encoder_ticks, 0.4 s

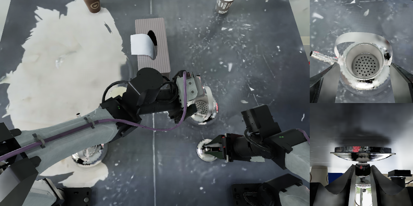R joints 18 65 19 -33 -26 114, 139 -155 33, 4 48 -88, -100 6 -1, 17. L joints -49 99 53 27 27 13, 262 -99 152, 21 -93 -29, -98 -20 -7, 60. Camera 45 19 728, 34 -1 -94, -2 -100 0
2254,2782,2269,1673,1751,3349,17,1488,3171,2652,2354,2352,2192,60

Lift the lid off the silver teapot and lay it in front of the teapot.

2243,2763,2286,1634,1752,3336,45,1488,3171,2652,2354,2352,2192,60
